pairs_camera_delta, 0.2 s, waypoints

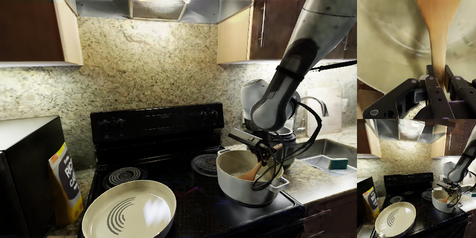R 351 179 734, 28 89 35, -42 -22 88, 16. Camera 534, -3 -97 -26

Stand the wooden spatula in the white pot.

position x=-1 y=+2 z=-1 rotation rx=+0.5 ry=-0.1 rz=-0.6 grip=+34
